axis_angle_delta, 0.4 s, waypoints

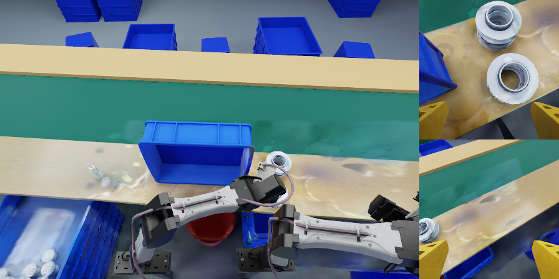R 62 -517 377, 71 -49 -51, -58 -81 -3, 82. L 228 -220 158, 55 -36 -76, -48 -87 6, 81. Camera -116 -24 974, 57 -1 -82, -2 -100 -1

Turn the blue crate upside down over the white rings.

right position: 0.0 0.0 0.0; gripper: 8.2
left position: 1.0 5.4 6.2; rotation: -0.68 -0.31 0.67 25.8; gripper: 8.2
